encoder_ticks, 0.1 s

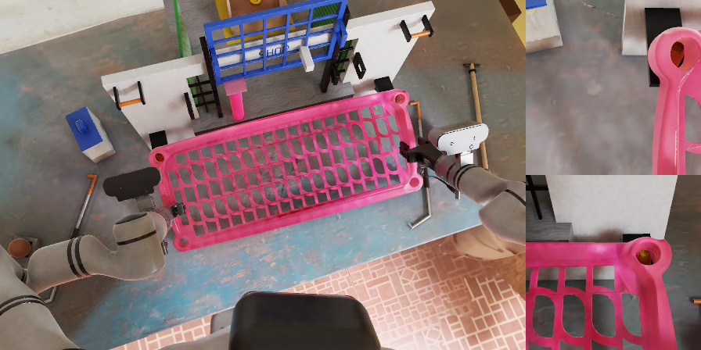R joints 31 62 -144 -84 -122 -19 208, 469 -310 107, 62 19 -76, 29 -96 0, 40. L joints -30 -82 132 124 145 94 91, 298 247 103, 34 11 -93, 29 -96 -1, 40. Camera 117 27 992, 29 1 -96, 3 -100 0
2402,2752,413,1093,663,1830,4412,40,1703,1114,3545,3457,3701,3118,3080,40

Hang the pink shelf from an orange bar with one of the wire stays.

2360,2687,437,1004,658,1803,4446,40,1621,1179,3409,3348,3435,3119,3200,40
